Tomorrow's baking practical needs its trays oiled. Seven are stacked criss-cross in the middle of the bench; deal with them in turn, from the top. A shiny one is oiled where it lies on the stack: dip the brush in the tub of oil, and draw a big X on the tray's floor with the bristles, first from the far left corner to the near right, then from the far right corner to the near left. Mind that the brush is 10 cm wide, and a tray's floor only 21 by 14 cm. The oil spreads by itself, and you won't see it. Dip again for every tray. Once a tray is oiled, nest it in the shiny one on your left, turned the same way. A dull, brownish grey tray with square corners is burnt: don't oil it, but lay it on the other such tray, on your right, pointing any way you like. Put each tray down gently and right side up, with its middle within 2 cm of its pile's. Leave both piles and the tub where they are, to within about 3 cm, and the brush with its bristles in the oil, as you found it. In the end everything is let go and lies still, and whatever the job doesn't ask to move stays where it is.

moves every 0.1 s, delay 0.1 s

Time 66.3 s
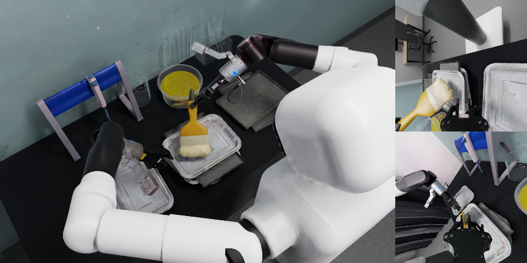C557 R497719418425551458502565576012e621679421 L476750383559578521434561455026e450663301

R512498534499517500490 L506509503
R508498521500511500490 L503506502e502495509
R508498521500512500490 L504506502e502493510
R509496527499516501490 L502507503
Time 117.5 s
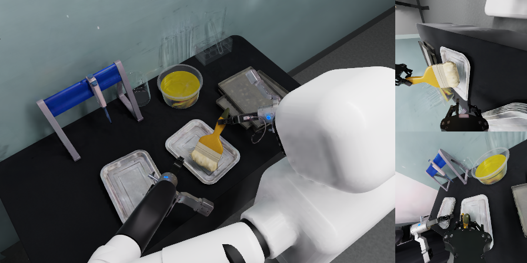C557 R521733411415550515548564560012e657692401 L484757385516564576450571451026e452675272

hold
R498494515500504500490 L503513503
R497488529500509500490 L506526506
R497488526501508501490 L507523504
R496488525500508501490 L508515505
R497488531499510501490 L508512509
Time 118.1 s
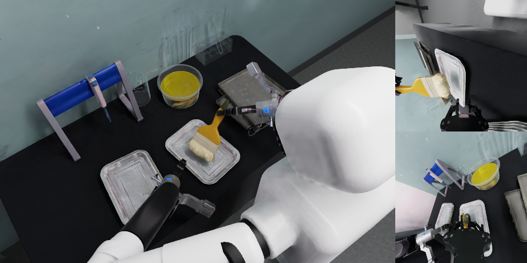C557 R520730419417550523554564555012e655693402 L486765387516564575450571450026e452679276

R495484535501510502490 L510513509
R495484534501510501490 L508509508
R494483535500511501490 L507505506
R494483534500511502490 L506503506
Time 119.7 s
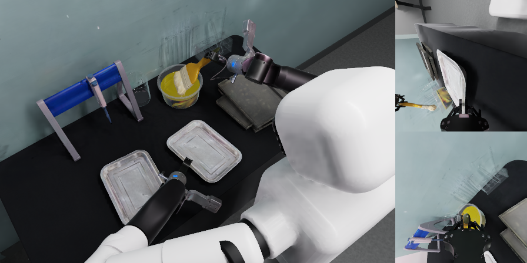C557 R511716472446548569573568510012e623703410 L491764390518562577453574452008e453682279

R493516516499505503490 L498469503504500498493
R497528505499501505490 L499467503504500497494
R504539501498501503490 L499466503504500497494
R504538500499501503490 L486476495503501498494
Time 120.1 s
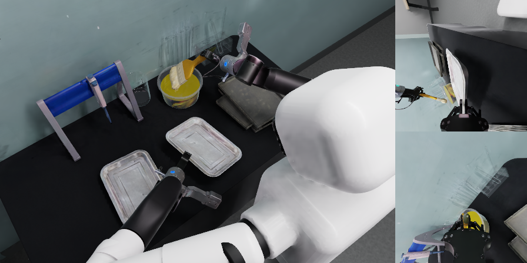C557 R508723478448546572570572505012e617706408 L491753391521557579457578455007e452677274

R502537500499500504490 L473486488502503500494
R502539499498500504490 L463491485501502501494
R503527500 L474493492
R502520500499501501490 L475492492501501501494
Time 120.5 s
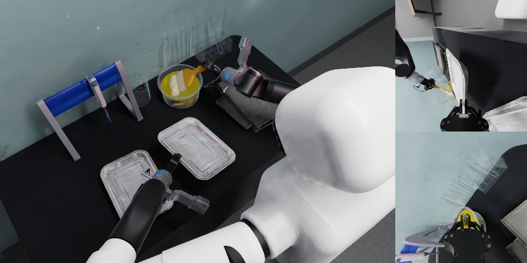C557 R509736478446543572565575504012e619711404 L483749385525556579456579458007e453671267

R500517501500500503490 L473491487501503500494
R501523499 L463491485502502501494
R503517500499501501490 L475493492
R501508500500501501514e499506494 L475493492501501501494
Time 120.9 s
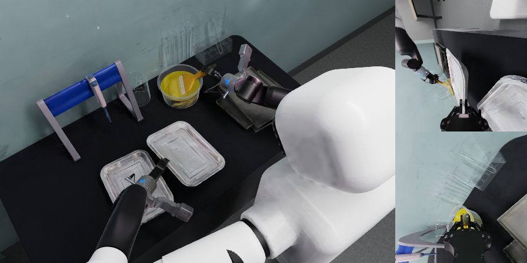C557 R509743478444542572563577504012e619713402 L473747380528555578455580460007e454668262

R500504500500500500506 L473490488501503500494
R501505500 L463490485501502501494
R502505501 L475492491
R501504501500500500520 L475493491501501501494
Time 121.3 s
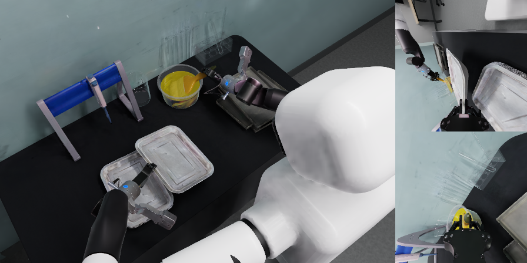C557 R509744478444542572563578504018e619714401 L463745374531555577453580462007e455665259

R501503500500500500520 L473491488501503500494
R501504500499500500513 L463491485501502501494
R501504500 L476492492
R504501498 L476493492501501500494
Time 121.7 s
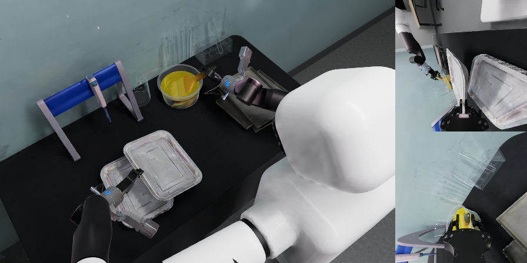C557 R508744478444541572562578504037e619714401 L453743369534555576451580464007e456664258

R505498494 L473490488501503500494
R506496494 L465491486501502501494
R504498496 L477492493
R509495491 L482494495501501500494
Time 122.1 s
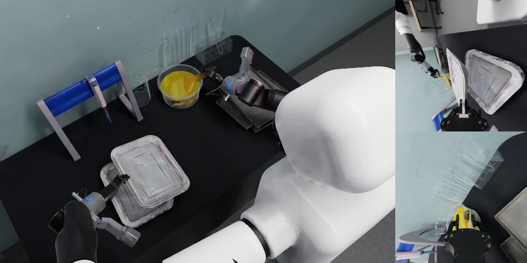C557 R510743476444542571562578504037e621714400 L443742363537555574450580466007e455664258

R512492486 L485492495
R512492486 L482493495501501501494
R510495488 L486493497
R509496491 L489494498
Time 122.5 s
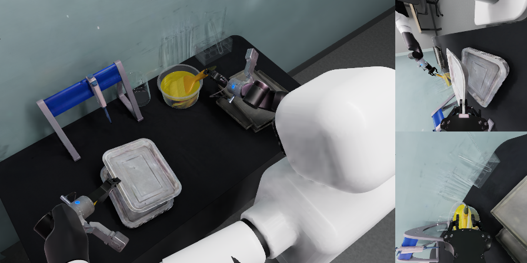C557 R514741471444542571562578503037e626714399 L437741359539556573449579467007e455665260

R506497494 L493494500502501500494
R505497495500501499532 L494495500
R505497495500501499532 L493495499
R504497495500500500520 L493495499
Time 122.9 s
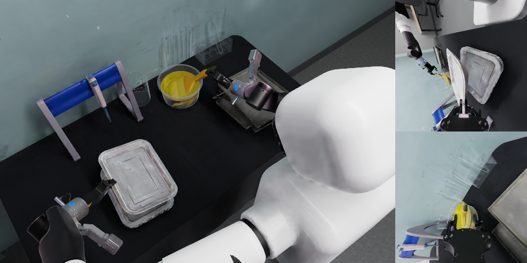C557 R516739469444542572563578503056e629714399 L434740358540555573449580468007e455665260

R505499495500500500505 L493495499
R505499495 L493495499501501500494
R504498496 L494495500e500505502
R503499498 L497496502
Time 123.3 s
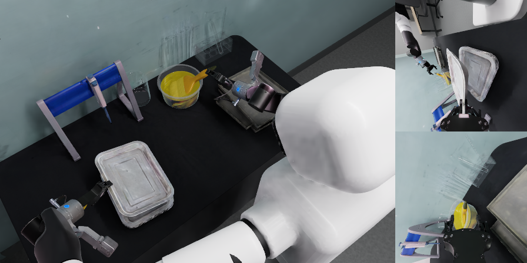C557 R517738467444542572563578503068e631714399 L432739357540555573448580468007e454665261

L500497501
hold
L500497502
L500497502
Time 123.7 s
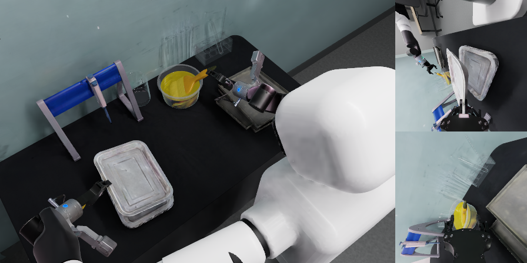C557 R518738466444542572563578503068e631713398 L431739357540555573448580469007e454666261

L500498501
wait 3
L499507501500500499494
L498515501501501498494
L498525500
L498530499499500498494
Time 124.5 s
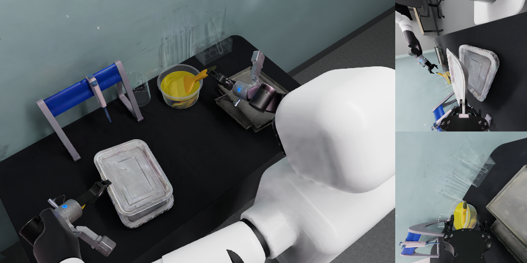C557 R518738466444542572563578503068e631713398 L431742358542553574450581471007e454669264

L499531499
L499532499500501498494
L500525499
L500520499
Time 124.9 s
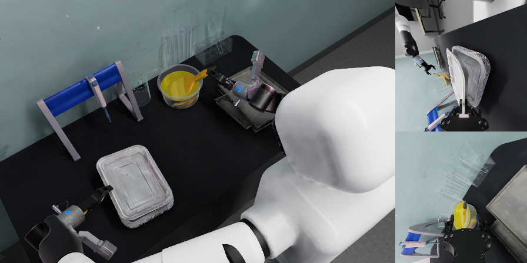C557 R518738466445542572563578503068e631713398 L430753358544551574452583472007e453674270

L500516499
L501516499
L501512498499500500514
L501508498499500501508
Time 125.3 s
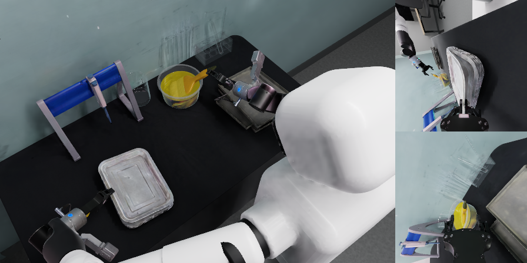C557 R518738466445542572563578503068e631713398 L430758358544550574452583472007e453678274

L496505495499500501505
L491502493
L484503490
L481503489
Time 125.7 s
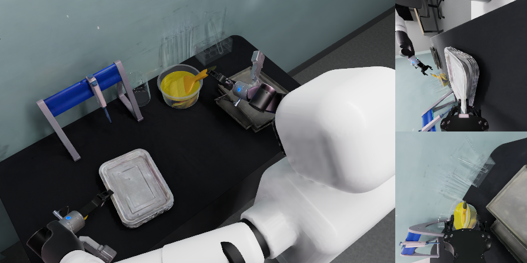C557 R518738466445542572563578503068e631713398 L427759356543551574452583472015e453679275

L486493493
L493485496
L506468503499500501540
L516456509499500501540
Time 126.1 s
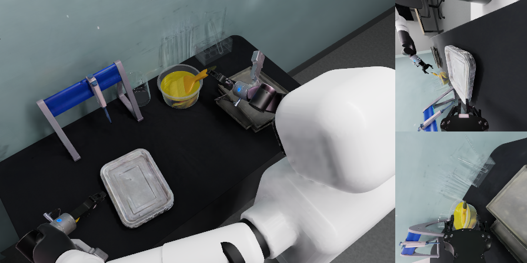C557 R518738466445542572563578503068e631713398 L424755354543552574452582470020e452678275

L513467507502501500540
L504489501501501500524
L500502499499501500512
L500503499
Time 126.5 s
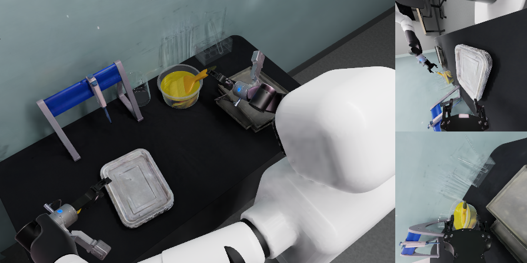C557 R518738466445542572563578503068e631713398 L427745356543551575452583471066e453671268

L500502499
L500502499
hold
hold
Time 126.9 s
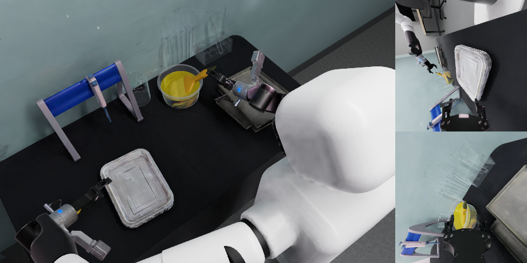C557 R518738466445542572563578503068e631713398 L427745356544551574452583471069e453671268

hold
hold
hold
hold
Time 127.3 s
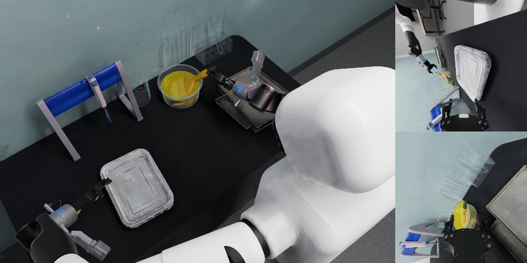C557 R518738466445542572563578503068e631713398 L427745356544551574452583471069e453671268

hold
hold
hold
hold
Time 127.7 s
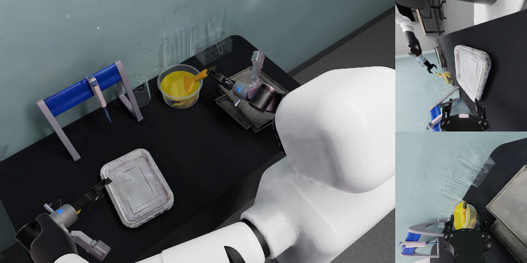C557 R518738466445542572563578503068e631713398 L427745356544551574452583471069e453671268

hold
hold
hold
hold
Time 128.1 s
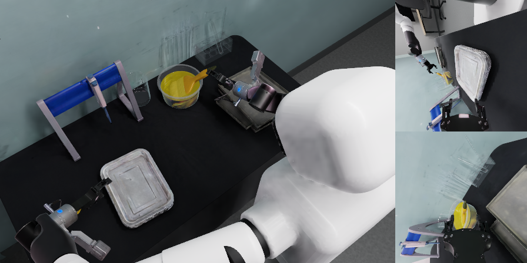C557 R518738466445542572563578503068e631713398 L427745356544551574452583471069e453671268

done
